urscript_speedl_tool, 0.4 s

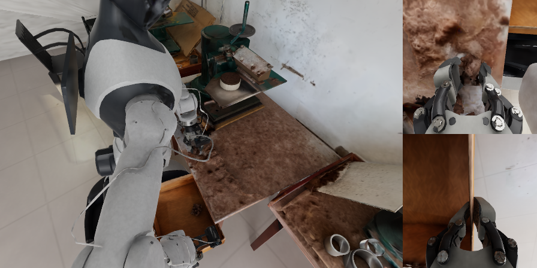R -21 897 128, 22 97 13, 39 4 -92, 4. L -28 800 566, 19 90 -38, -91 2 -40, 29. Camera 822, 0 77 64, 100 0 0

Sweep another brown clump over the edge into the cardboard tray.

speedl(in_tool([0.000, 0.000, 0.000, 0.00, 0.00, 0.00]), a=5) # right
rq_move(255) # right
speedl(in_tool([0.094, 0.001, 0.042, -0.10, -0.01, 0.20]), a=5) # left
rq_move(202) # left
